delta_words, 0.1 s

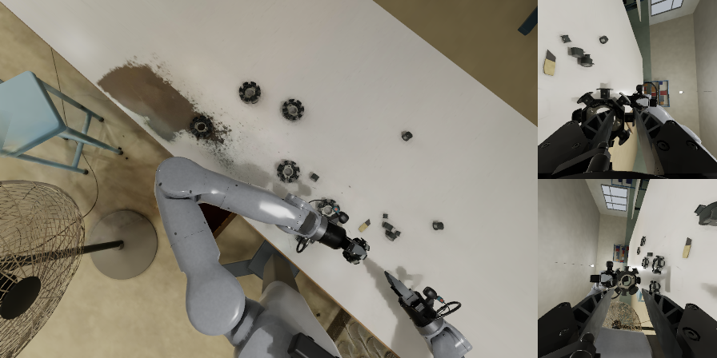R 366 855 -193, -63 6 77, 11 99 2, 39. L 273 831 -121, 84 31 -45, 22 -95 -24, 27. Camera 1015, 0 99 12, 100 0 0

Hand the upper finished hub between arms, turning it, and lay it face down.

R left 19 down 15 away 10 tipnear 1 ccw 3 tipleft 6 close 1 L right 26 up 11 near 4 tipnear 10 ccw 2 tipright 10 close 27
